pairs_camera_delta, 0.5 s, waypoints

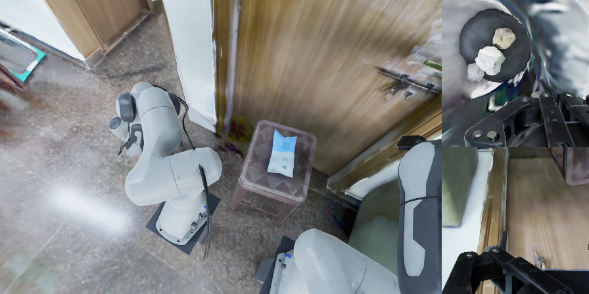R 507 21 588, 21 2 98, -86 -48 19, 87. L -474 14 1426, 11 38 92, -85 51 -11, 6. Camera 1500, 0 -45 -89

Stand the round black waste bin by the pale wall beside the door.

R: position x=-1 y=-1 z=+6 rotation rx=+0.2 ry=-1.1 rz=+0.1 | L: position x=-1 y=+0 z=+1 rotation rx=+0.1 ry=-0.1 rz=-0.1 grip=+40
